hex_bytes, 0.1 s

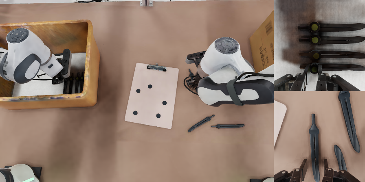R 243 839 310, 0 100 0, 97 0 23, 38. L -413 826 367, 0 100 0, 1 0 -100, 20. Camera 853, -5 94 33, 100 6 0

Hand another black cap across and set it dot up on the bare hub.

800800800800800800FFE7FC8127F57EB80A806A0A
